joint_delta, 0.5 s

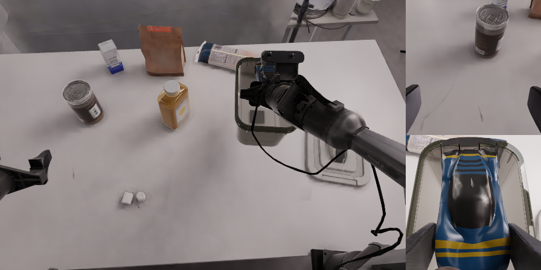R joints 44 93 -63 -39 39 62, 395 -190 186, 65 -10 -76, -15 -99 0, 64. L joints 44 54 -29 -62 46 83, 262 365 202, 82 -5 -57, -6 -100 0, 98. Camera -1 9 739, 47 -4 -88, -8 -100 0

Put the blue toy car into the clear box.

R461598476602475415460 L500500500500500500501
